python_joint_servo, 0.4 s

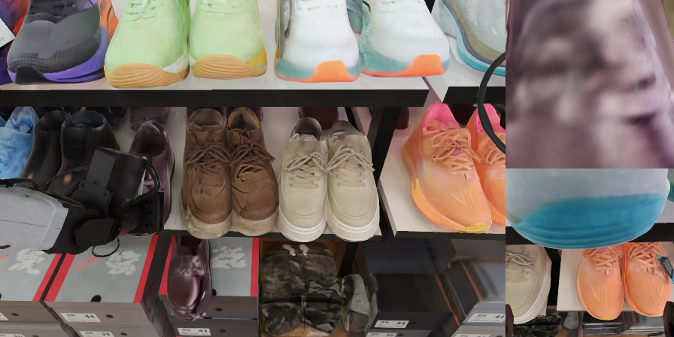R joints -18 51 65 -49 -15 -9, 274 -352 301, 83 1 -56, 0 -100 -1, 98. L joints -24 88 34 8 -21 -17, 355 217 44, 73 7 -68, 5 -100 -4, 63. Camera -75 -16 546, 73 4 -68, 3 -100 -2
right.servo_j([-0.316, 0.897, 1.133, -0.849, -0.267, -0.164])
right.gripper.move(0.098)
left.servo_j([-0.423, 1.545, 0.586, 0.144, -0.370, -0.303])
left.gripper.move(0.063)

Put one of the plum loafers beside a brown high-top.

left.servo_j([-0.364, 1.768, 0.776, 0.197, -0.251, -0.257])
left.gripper.move(0.023)
